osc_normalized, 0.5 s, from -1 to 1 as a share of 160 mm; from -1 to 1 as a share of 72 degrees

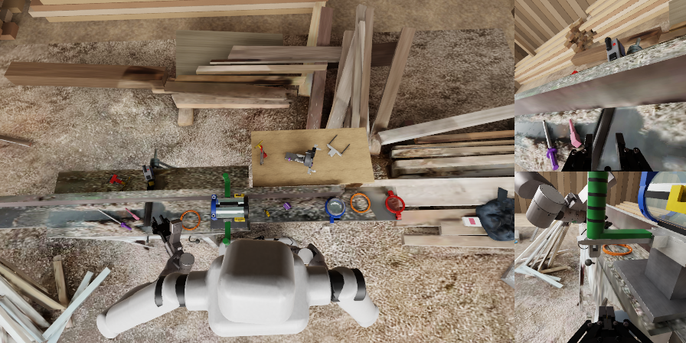R 156 43 38, 23 97 -11, 97 -22 6, 0. L 277 452 63, 80 55 -25, 34 -75 -57, 27. Camera 55 -8 1349, 32 0 -95, -3 -100 -1

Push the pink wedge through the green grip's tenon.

[0.000, 0.000, 0.000, 0.000, 0.000, 0.000, 1.00, -0.026, 0.473, -0.143, -0.386, -0.119, 0.315, 0.26]
